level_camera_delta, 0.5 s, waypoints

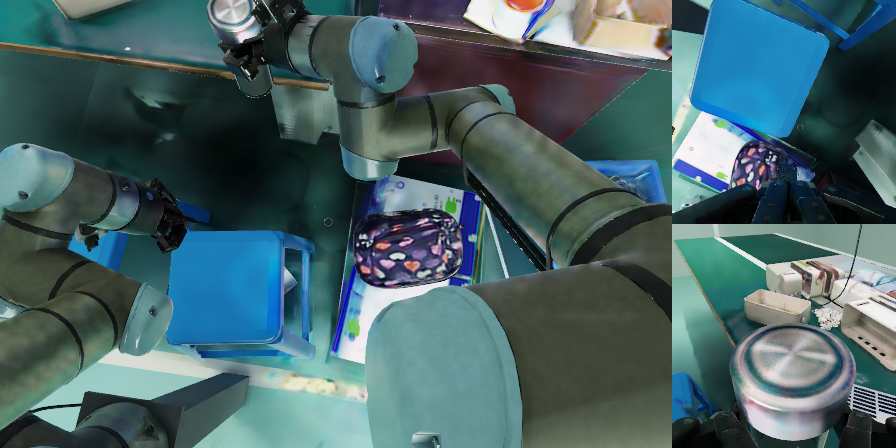R -145 585 452, -67 54 52, 61 0 79, 66. L -260 742 188, 24 97 9, -37 1 93, 1. Camera 1530, 1 97 24, 100 -1 0

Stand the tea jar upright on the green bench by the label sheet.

R504498534500500500460 L488488499500499500499
